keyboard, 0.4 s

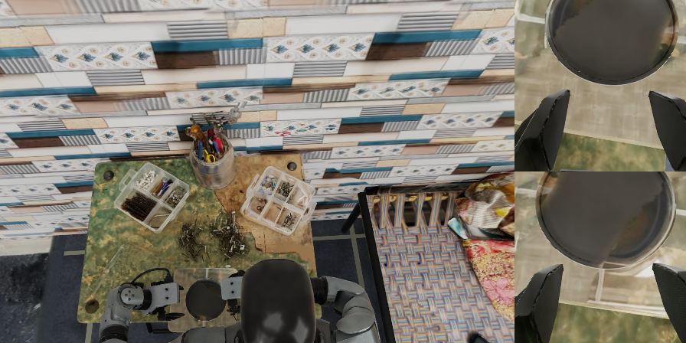R -61 1082 178, -67 74 -8, -12 -1 99, 64. L -188 1081 162, 66 75 6, 11 -2 -99, 60. Camera 1095, 1 89 45, 100 -1 0

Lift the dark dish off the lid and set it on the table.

R> a6 f1 s2 x1 L> d11 w2
